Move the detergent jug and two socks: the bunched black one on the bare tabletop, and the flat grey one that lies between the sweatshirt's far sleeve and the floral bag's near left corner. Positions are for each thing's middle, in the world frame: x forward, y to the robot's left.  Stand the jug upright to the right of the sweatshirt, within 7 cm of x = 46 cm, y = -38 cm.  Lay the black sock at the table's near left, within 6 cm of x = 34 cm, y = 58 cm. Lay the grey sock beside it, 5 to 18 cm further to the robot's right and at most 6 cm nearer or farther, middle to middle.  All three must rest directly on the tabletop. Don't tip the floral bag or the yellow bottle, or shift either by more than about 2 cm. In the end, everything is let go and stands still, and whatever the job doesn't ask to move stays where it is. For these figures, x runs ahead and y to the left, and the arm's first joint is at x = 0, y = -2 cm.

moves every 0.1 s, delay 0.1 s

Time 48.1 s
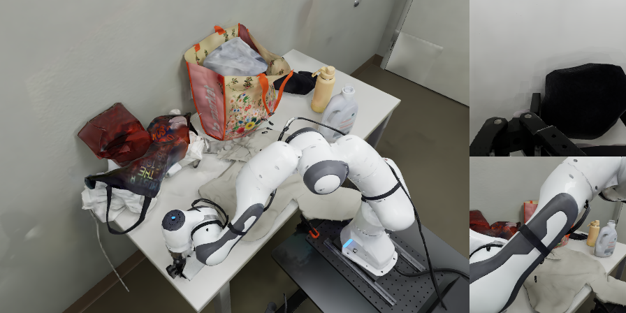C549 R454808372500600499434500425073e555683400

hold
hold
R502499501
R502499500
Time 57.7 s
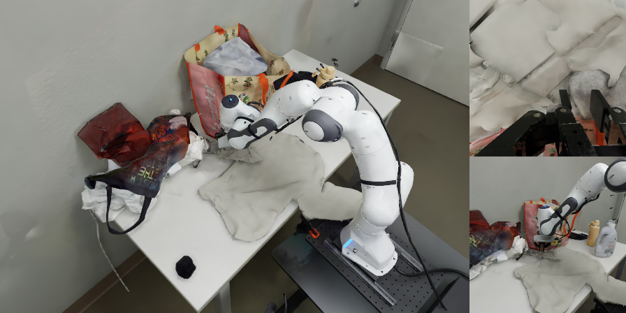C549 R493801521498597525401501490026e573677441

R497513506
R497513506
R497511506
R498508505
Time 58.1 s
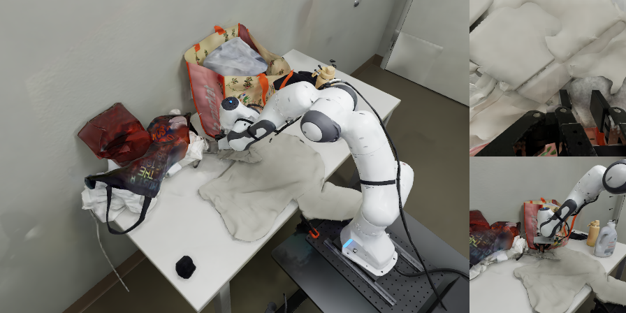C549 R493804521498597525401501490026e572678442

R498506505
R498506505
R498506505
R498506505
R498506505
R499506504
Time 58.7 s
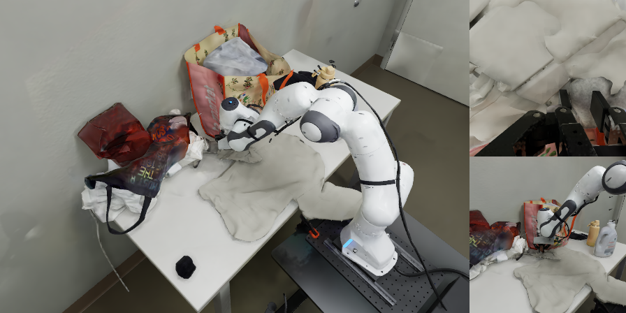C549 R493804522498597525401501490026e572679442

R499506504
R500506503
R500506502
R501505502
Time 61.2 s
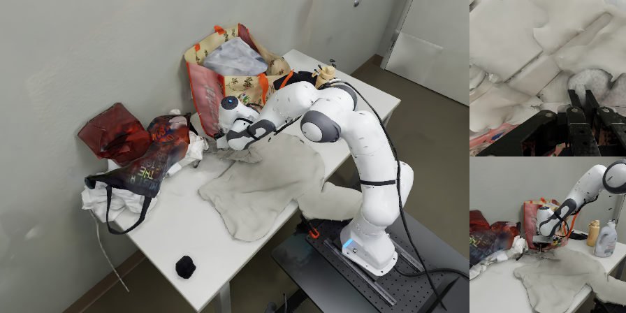C549 R491801522496596526401499489010e572678442

R509486486
R509486486
R509486487
R507488490
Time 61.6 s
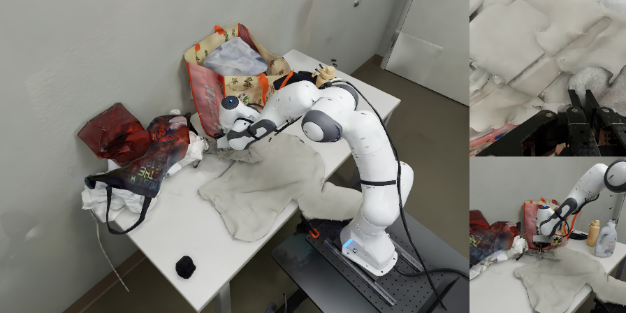C549 R491800521496597526401499489009e573676441

R505492494
R503496498
hold
R500503502
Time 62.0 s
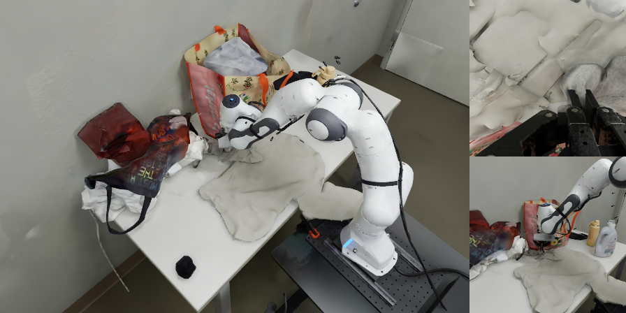C549 R493797518497597525401500490009e575673439

R498503503
R498502503
R498502503
R498502503
R497502503
R497502503
R497502503
R499484502
R500466500
R503448497
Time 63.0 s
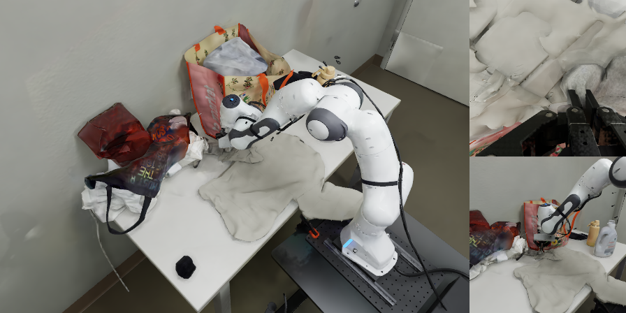C549 R493796518497597525401500490009e575673438

R506434492
R507427485500501500491
R508426479499502499491
R509429470499506499491
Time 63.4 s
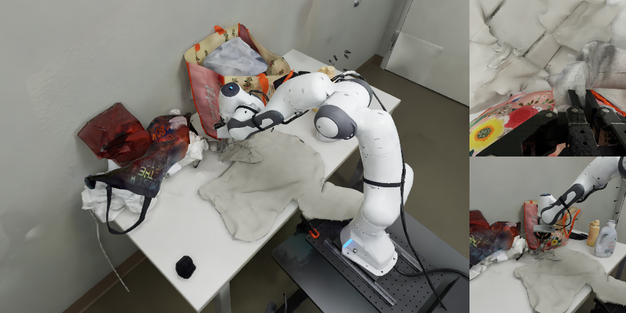C549 R493779518498596527400500491009e580667435

R508432463499510500491
R503437454499513500491
R499441448499515500491
R494456447499514500491
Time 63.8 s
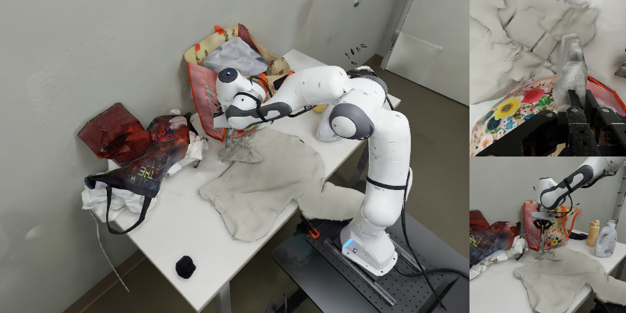C549 R493759510501596526400500502009e587659428

R489468449500513500491
R486479454500512500491
R481489457500512500491
R478495459500511500491
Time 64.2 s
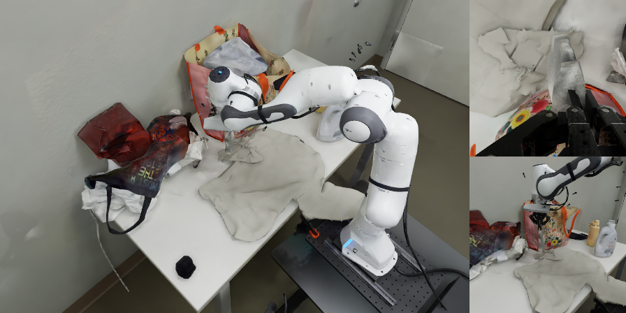C549 R489750495504597526401500516009e589656421

R475498460500511500491
R473500460500510500491
R470502460500510500491
R470503461499510499491
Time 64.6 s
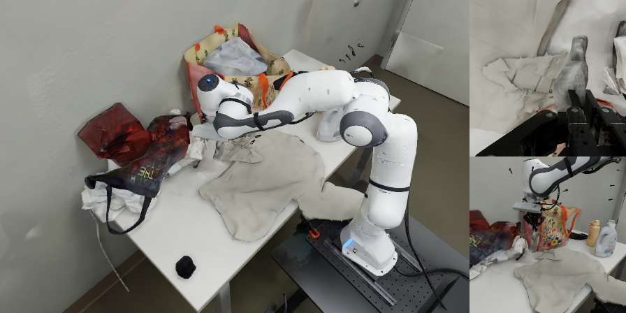C549 R483749482507596526404499527009e586657419

R469504461499510499491
R468504461499510499491
R467504461499510500491
R467504460499510500491
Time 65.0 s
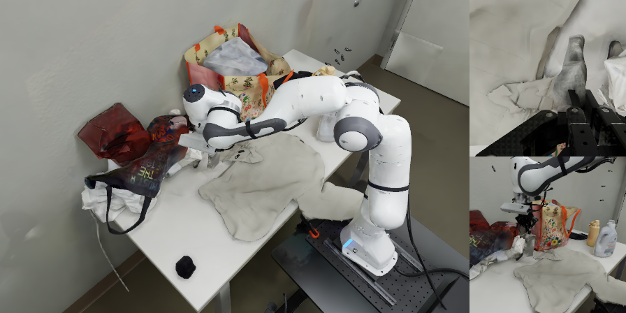C549 R476750470510596525407500537009e581659417

R467503459499510500491
R467503458499510500491
R467504457499511500491
R467504456498511500491
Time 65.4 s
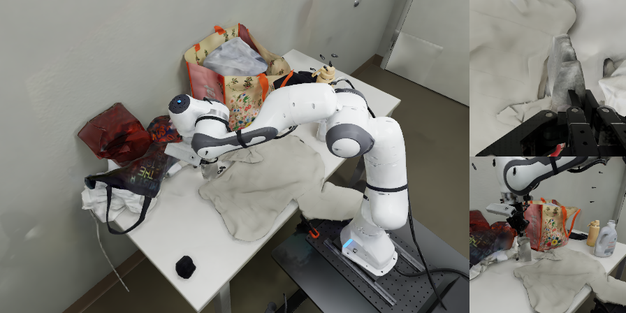C549 R468751459512596525411499546009e575663415

R467505457498510500491
R469507455498511500491
R470509453497511500491
R473509453497511500491
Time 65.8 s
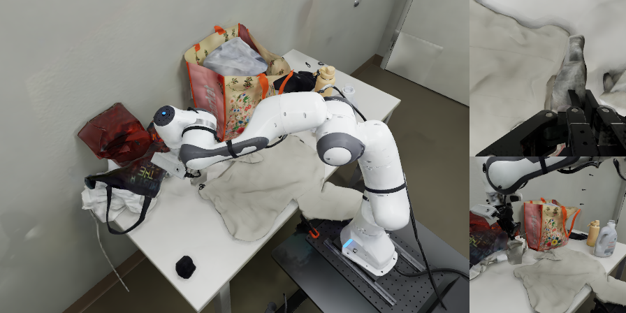C549 R460752448515596525417498556009e568668413

R477512451496511500491
R481515450496512500491
R485514454496510500491
R491517454496507500491
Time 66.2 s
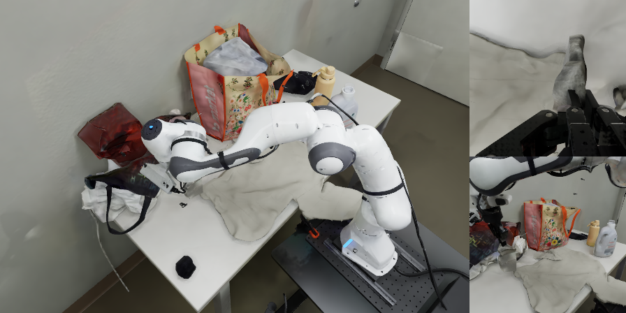C549 R455755435517596523424498565009e562674410

R496519453496504500491
R499517459496502500491
R505520458497500500491
R511523457497500500491
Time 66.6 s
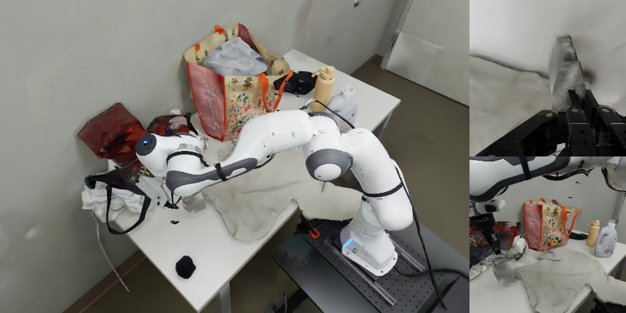C549 R454760425519596522427498569009e560676407

R510521465497500501491
R515523465497499501491
R520523465497499502491
R518516472497499502491
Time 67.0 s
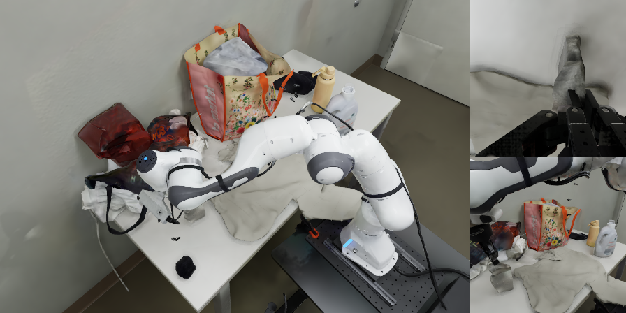C549 R456767416520596522428499569009e560676404

R522517471497499502491
R525518469497499502491
R529522466497500502491
R532524463497500502491
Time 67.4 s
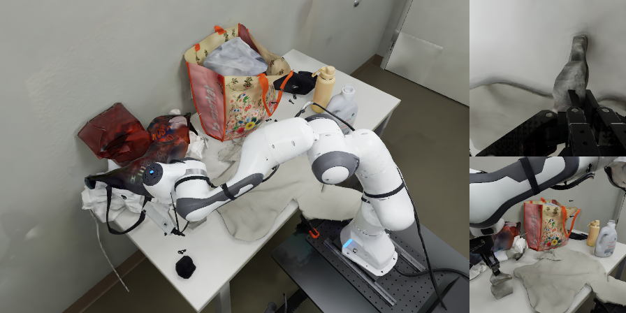C549 R460773409520596521427500569009e562674402

R534525462497500502491
R534525462497499502491
R534525463497499502491
R534524464497500502491
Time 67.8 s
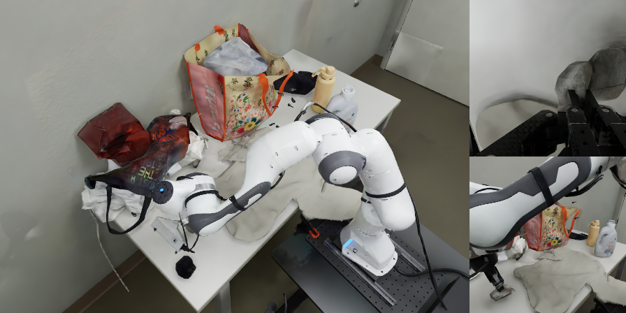C549 R468782399520596521427500569009e564671400

R534524465498500503491
R533524466498500503491
R533524466498500503491
R531522469498500502491
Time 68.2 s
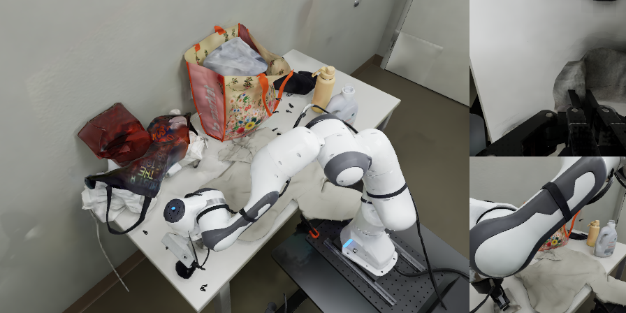C549 R476791389520596520428500569009e566670398

R524515477498499502491e513489486
R521511481498499502491e513490486
R519509483498500503491
R519508483498501503491
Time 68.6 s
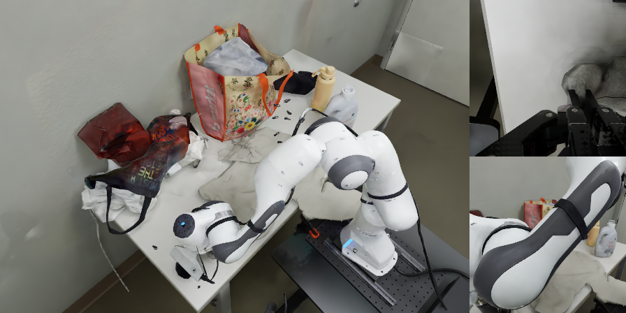C549 R482797383520596521427500568009e566669394

R516505486497501503491
R514504489497501502491
R513502491497501502491
R512502491497501502491e512492488
